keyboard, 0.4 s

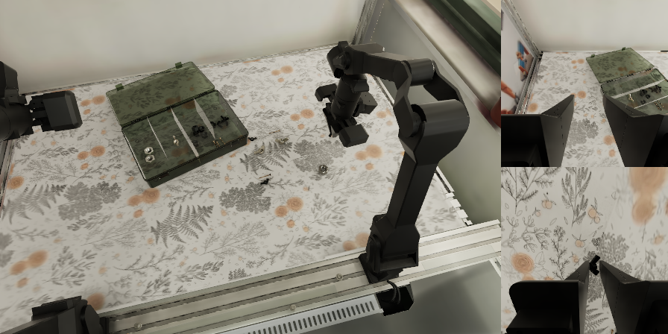R 222 669 537, -1 100 1, 29 2 -96, 10. L -392 434 392, -16 67 73, 98 1 21, 35. Camera 716, 0 84 54, 100 0 0

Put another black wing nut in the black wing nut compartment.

R> a81 r16 w48 i5 q4 j2 x10 L> x1
